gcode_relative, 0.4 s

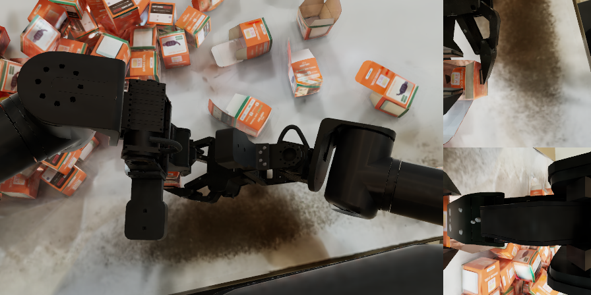R 354 87 58, 20 90 -39, 97 -22 -2, 47. L 353 87 104, -1 -3 -100, 23 97 -3, 35. Camera 164 41 828, 27 -6 -96, -20 -98 0

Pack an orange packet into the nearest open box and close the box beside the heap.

T1 G91 G1 X0.0 Y0.0 Z0.0 A0.0 B0.0 C0.0 S3.5
T2 G91 G1 X-3.6 Y-1.7 Z31.2 A-12.2 B3.1 C-0.1 S35.1
